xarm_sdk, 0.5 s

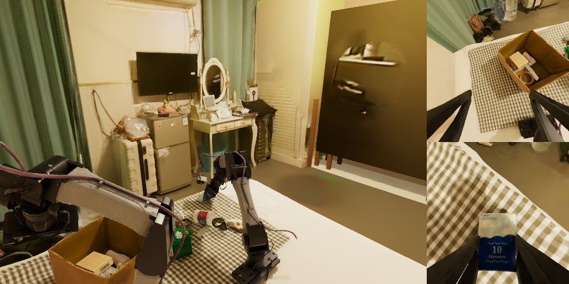R 488 -424 31, 41 35 -84, 61 -79 -3, 45. L 230 340 361, 65 -6 -76, -25 -96 -13, 89. Camera -439 409 772, 68 -66 -32, -69 -72 0
right.set_servo_cartesian([488.1, -423.9, 30.9, -178.2, -32.9, 36.9])
right.set_gripper_position(424)
left.set_servo_cartesian([229.9, 340.2, 361.5, -170.1, -39.6, -20.8])
left.set_gripper_position(849)

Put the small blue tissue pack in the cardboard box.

right.set_servo_cartesian([487.0, -390.3, 97.9, -179.0, -33.6, 36.3])
right.set_gripper_position(383)
left.set_servo_cartesian([229.9, 339.9, 361.7, -170.1, -39.6, -20.8])
left.set_gripper_position(850)
